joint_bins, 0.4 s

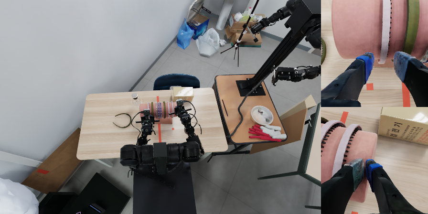R joints 13 22 -12 101 23 -5 -55, 393 -148 208, 78 15 -61, 19 -98 1, 2. L joints -4 -5 26 112 7 25 65, 335 72 195, 77 -1 -64, 0 -100 1, 24. Camera -179 3 1316, 46 -2 -89, -6 -100 -1

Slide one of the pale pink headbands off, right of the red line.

128 128 128 128 128 128 128 6 120 128 129 116 123 129 123 64
